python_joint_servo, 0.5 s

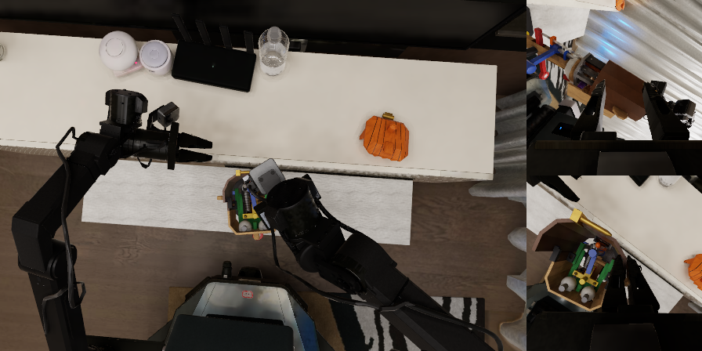R joints 52 100 -105 39 -27 -3, 401 -50 271, 51 35 -79, 59 -81 2, 4. L joints -11 119 -111 31 -69 -50, 456 91 187, -3 -97 -25, 44 -23 87, 45. Camera 384 -34 870, 5 1 -100, 8 -100 -1
right.servo_j([0.910, 1.745, -1.826, 0.674, -0.479, -0.048])
right.gripper.move(0.004)
left.servo_j([-0.193, 2.084, -1.930, 0.538, -1.202, -0.869])
left.gripper.move(0.045)

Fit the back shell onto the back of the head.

right.servo_j([0.883, 1.738, -1.740, 0.591, -0.454, -0.067])
right.gripper.move(0.000)
left.gripper.move(0.046)
